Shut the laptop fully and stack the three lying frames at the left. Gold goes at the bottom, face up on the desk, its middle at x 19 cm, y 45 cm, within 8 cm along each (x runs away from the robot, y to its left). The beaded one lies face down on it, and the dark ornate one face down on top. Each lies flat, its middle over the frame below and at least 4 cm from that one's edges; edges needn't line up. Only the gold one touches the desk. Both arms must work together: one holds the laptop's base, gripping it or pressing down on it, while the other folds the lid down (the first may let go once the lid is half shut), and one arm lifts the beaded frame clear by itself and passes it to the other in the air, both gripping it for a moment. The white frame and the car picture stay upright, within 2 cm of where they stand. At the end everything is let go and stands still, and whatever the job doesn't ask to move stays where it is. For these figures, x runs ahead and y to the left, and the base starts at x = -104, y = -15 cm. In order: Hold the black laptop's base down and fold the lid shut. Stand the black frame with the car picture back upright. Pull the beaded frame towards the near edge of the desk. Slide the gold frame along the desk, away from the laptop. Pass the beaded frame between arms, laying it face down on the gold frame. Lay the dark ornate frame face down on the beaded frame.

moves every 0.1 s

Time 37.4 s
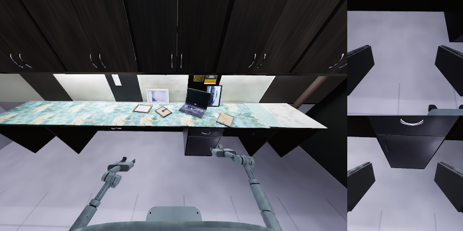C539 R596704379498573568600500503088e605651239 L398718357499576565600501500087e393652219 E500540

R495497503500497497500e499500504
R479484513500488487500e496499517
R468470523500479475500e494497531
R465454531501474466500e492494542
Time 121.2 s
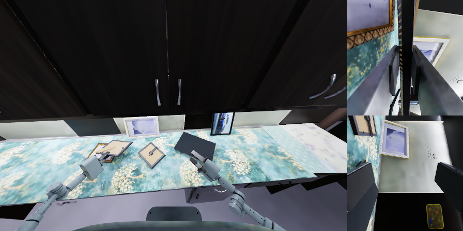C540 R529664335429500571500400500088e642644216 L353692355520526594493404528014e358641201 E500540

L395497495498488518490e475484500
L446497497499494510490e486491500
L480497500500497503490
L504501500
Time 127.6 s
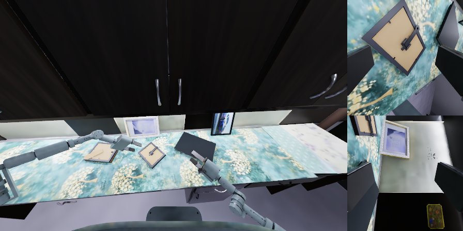C540 R530664335429500571500400500088e642644216 L423683362563576517576435507088e330596277 E500540

L512494506502508505500e511499515
L505497504501503502500e504499506
L501499501
hold
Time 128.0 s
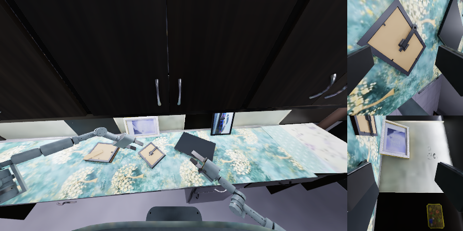C540 R530664335429500571500400500088e642644216 L425682363561578515578438502088e334596281 E500540

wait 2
L502502501501501501500e502502501
L507507502502505503500e509508506
L513513503502510506500e520515512
L519518506504514510500e531521518
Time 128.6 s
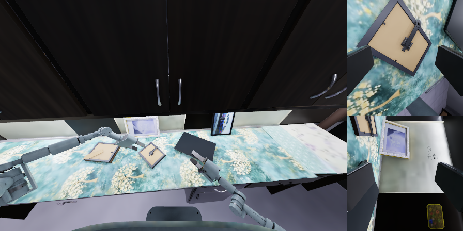C540 R530664335429500571500400500088e642644216 L428687364556582511583444492088e340600284 E500540

L525520509505516512500e540524521
L528521509505518514500e549526523
L529520510504519516500e556525523
L528515511504519517500e561522522
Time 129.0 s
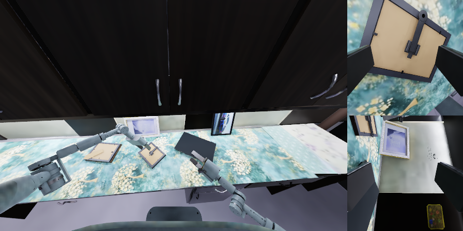C540 R530664335429500571500400500088e642644216 L438696368537593503587467465088e360610293 E500540

L528510509504518518500e563519519
L528505507502516517500e563514516
L526500504501514516500e561510513
L523495502501512514500e554507508
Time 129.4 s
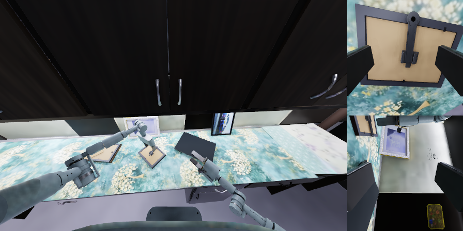C540 R530664335429500571500400500088e642644216 L447698370511599500582491444088e386616300 E500540

L520492501501510512500e546503506
L516492500501506509500e535501504
L510495499500503505500e520500502
L505498500e508500501
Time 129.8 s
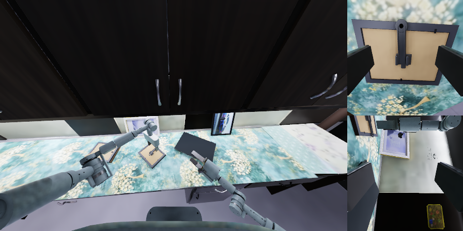C540 R530664335429500571500400500088e642644216 L453696370500600500578500438088e399617301 E500540

hold
hold
hold
hold
L500506501500500500483
